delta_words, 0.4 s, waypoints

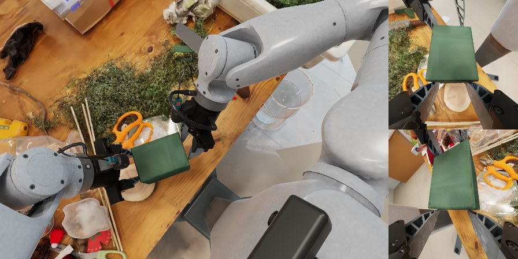R -15 621 104, -33 78 -53, -30 44 85, 54. L -141 622 55, 46 87 18, 35 0 -94, 49. Camera 765, 1 97 23, 100 -1 0

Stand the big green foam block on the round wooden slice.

R left 25 up 1 near 15 tipleft 1 close 1 L left 22 near 16 tipaway 0 close 1
